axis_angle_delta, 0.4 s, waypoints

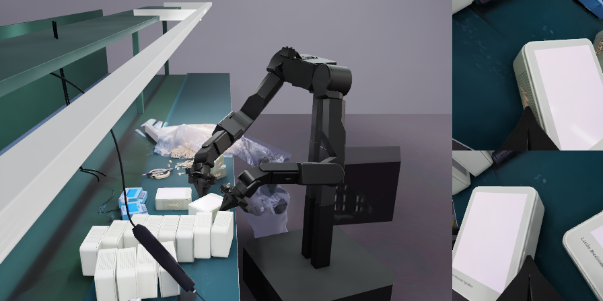R 528 135 45, 26 61 -75, 66 -68 -32, 0. L 480 244 34, 66 -12 -74, 24 -90 37, 0. Camera 984 1690 840, -32 -88 -34, -94 34 0

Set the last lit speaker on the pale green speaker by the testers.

right position: -1.6 2.9 4.2; rotation: 0.56 -0.29 0.78 4.4
left position: 0.9 -2.3 4.4; rotation: -0.44 -0.61 -0.67 3.9
